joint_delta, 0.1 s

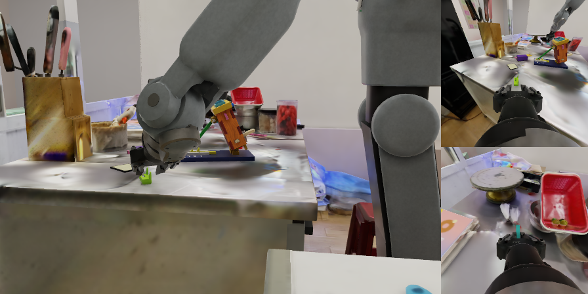R joints -139 -72 30 79 -145 23 28, 554 -537 56, 22 -61 -76, -94 -33 0, 14. L joints 166 31 -70 -61 -88 -32 46, 544 315 34, 42 -76 -50, -87 -49 1, 33. Camera 256 1110 236, 17 -97 -18, -99 -17 0

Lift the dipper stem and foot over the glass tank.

R500500500500500500500486 L513514496511495494494501
